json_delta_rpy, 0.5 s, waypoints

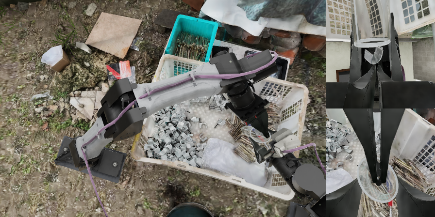R 196 -114 405, 65 71 -27, 74 -68 1, 46. L 196 -115 465, -42 -54 -73, 77 -64 4, 3. Camera 58 16 1224, 17 18 -97, 27 -95 -13

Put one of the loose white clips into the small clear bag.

{"right": {"position": {"x": -0.1, "y": 0.1, "z": -0.2}, "grip": 0.52}, "left": {"position": {"x": -3.9, "y": 4.3, "z": -2.6}, "rotation": {"roll": 0.9, "pitch": 1.2, "yaw": 0.0}, "grip": 0.00}}
